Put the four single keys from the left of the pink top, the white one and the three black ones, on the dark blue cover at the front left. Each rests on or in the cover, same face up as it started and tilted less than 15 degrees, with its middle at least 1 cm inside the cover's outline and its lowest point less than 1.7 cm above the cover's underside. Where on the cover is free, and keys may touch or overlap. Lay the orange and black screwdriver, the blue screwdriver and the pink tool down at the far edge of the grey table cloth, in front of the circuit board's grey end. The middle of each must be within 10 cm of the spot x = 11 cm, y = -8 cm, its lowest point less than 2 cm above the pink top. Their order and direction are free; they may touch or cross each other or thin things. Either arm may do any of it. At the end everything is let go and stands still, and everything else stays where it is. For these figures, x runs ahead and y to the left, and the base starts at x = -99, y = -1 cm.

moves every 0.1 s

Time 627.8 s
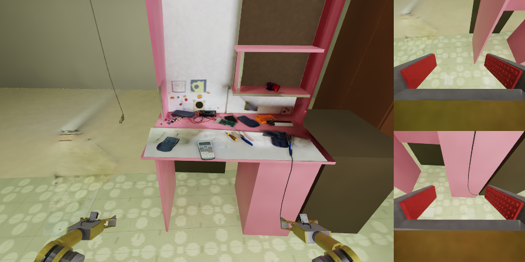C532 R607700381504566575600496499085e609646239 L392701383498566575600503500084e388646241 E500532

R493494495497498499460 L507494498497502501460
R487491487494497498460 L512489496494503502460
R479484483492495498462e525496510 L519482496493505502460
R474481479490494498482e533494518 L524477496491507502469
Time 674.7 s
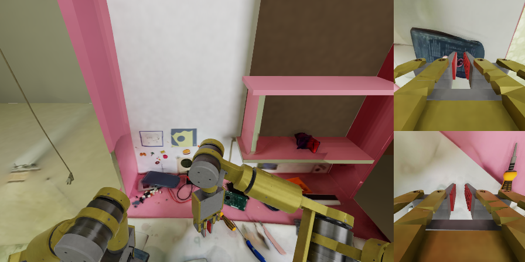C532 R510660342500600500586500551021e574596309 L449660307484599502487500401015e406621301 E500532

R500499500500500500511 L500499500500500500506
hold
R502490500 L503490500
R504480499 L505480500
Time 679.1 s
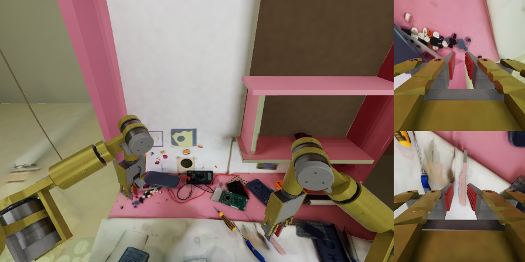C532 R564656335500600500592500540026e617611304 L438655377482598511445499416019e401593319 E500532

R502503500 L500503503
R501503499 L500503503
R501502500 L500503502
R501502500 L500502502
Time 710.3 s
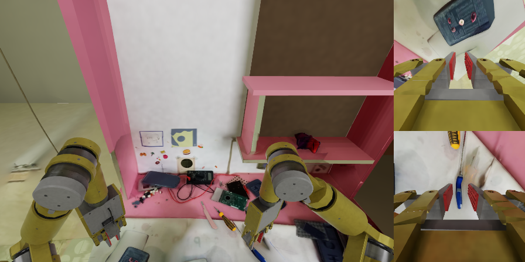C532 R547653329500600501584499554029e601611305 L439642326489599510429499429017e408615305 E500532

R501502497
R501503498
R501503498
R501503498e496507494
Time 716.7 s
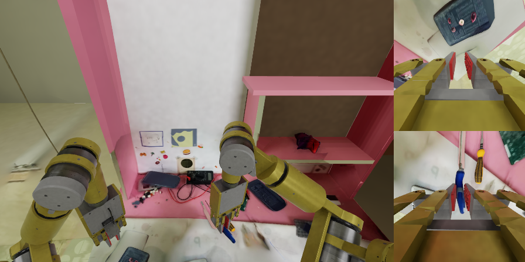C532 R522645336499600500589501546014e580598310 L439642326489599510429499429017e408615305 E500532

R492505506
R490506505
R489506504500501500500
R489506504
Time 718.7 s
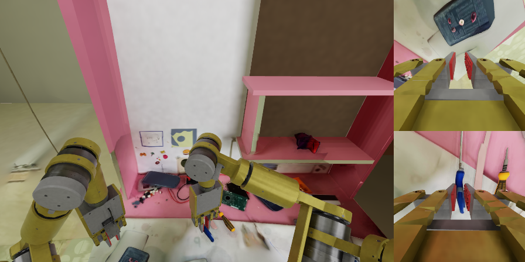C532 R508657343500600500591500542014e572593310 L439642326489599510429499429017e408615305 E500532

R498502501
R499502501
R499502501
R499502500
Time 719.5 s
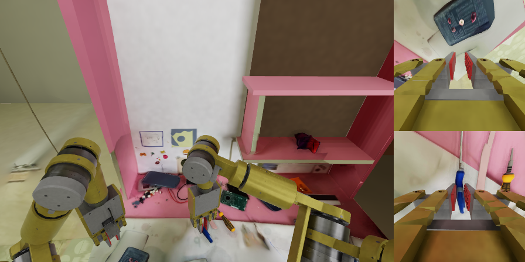C532 R507659344499600500591500543014e571593310 L439642326489599510429499429017e408615305 E500532

R500502501
R499502501
R499502500
R499502500
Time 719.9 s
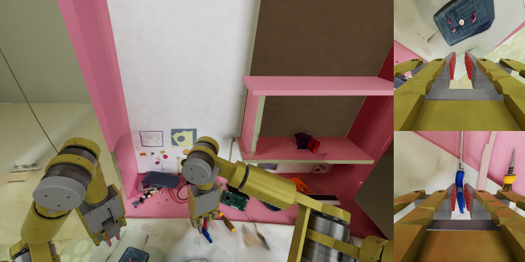C532 R507660344500600500591500542014e571593310 L439642326489599510429499429017e408615305 E500532

hold
R500501500
hold
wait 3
R500499501500500500514
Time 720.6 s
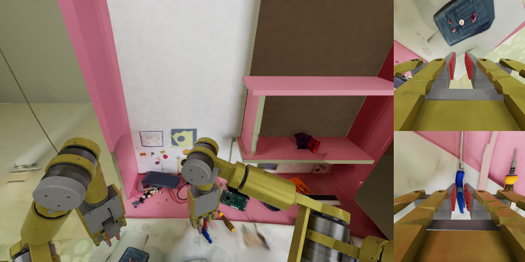C532 R507661344500600500591500542015e571593309 L439642326489599510429499429017e408615305 E500532

R500499500500500500511
R500499500500500500508
hold
R500489500
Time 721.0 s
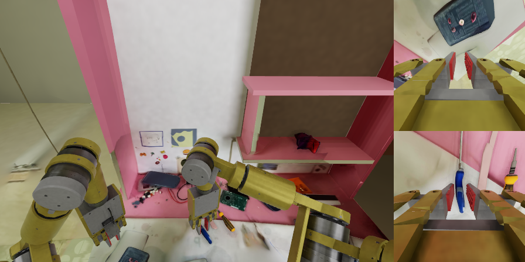C532 R507660344500600500591500543024e572593310 L439642326489599510429499429017e408615305 E500532

R500478500
R513471499
R527468497
R534470498
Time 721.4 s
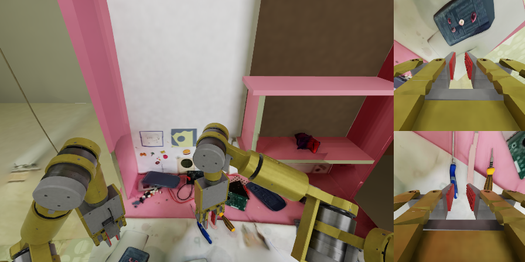C532 R514648342500600500590500543024e576590312 L439642326489599510429499429017e408615305 E500532

R536470498
R520483499
R504496501
hold
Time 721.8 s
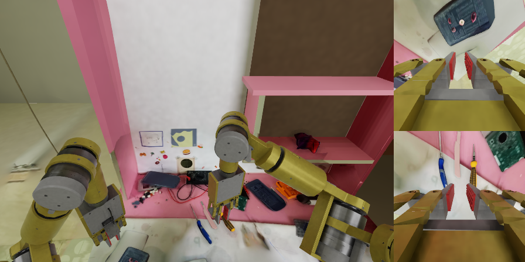C532 R522642342500600500591500543024e582590314 L439642326489599510429499429017e408615305 E500532

hold
hold
hold
hold
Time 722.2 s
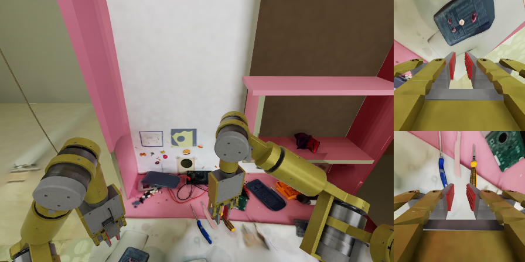C532 R522642342500600500590500543024e582590314 L439642326489599510429499429017e408615305 E500532

hold
hold
hold
hold
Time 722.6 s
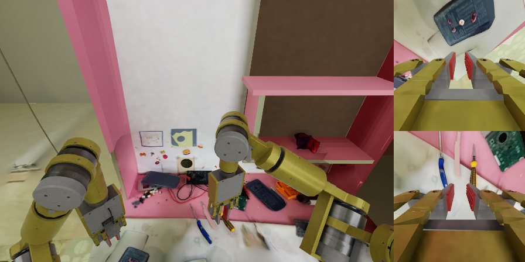C532 R522642342500600500590500543024e582590314 L439642326489599510429499429017e408615305 E500532

hold
hold
hold
hold
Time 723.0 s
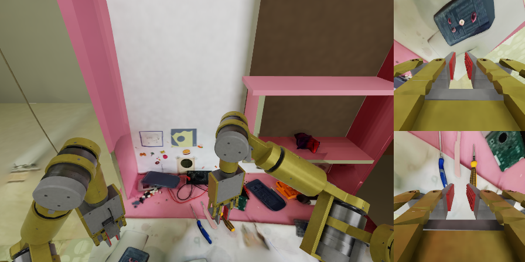C532 R522642342500600500590500543024e582590314 L439642326489599510429499429017e408615305 E500532

done
